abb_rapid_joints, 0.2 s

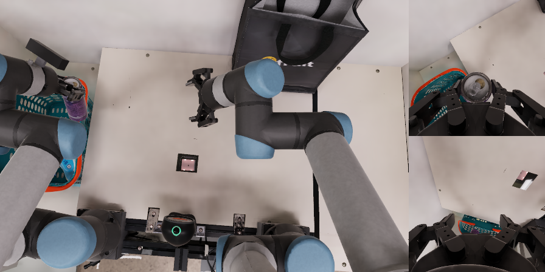R joints -175 -94 133 -137 -57 84, 381 16 236, 8 55 -83, -96 -17 -20, 85. L joints -187 -108 134 -133 -95 22, 401 347 240, 28 -13 -95, -49 -87 -3, 53. Camera 112 -39 1019, 22 2 -98, 7 -100 0
T_ROB_R: MoveAbsJ [-175.4,-94.2,133.0,-137.2,-57.2,83.8], vmax, fine, tool0;
T_ROB_R: g_MoveTo 85.0;
T_ROB_L: MoveAbsJ [-186.8,-108.0,133.8,-133.1,-95.2,21.7], vmax, fine, tool0;
T_ROB_L: g_MoveTo 53.2;

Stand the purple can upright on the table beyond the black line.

T_ROB_R: MoveAbsJ [-179.4,-86.9,139.5,-153.0,-44.3,95.0], vmax, fine, tool0;
T_ROB_L: MoveAbsJ [-193.9,-102.9,131.2,-130.2,-106.7,41.8], vmax, fine, tool0;
T_ROB_L: g_MoveTo 13.2;
